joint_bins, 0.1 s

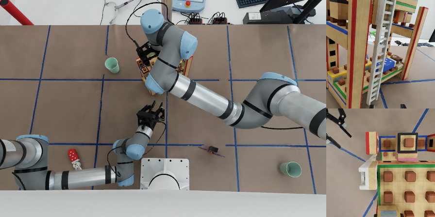R joints 43 -19 79 -119 110 295, 580 -8 279, 8 -15 -99, 87 49 0, 32. L joints -7 -120 -86 -151 -36 -53, 414 41 108, 86 -33 -39, -29 -95 14, 39. Camera 143 -10 1103, 24 2 -97, 1 -100 -2

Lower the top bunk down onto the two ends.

128 128 128 128 128 128 0 128 128 128 128 128 128 116
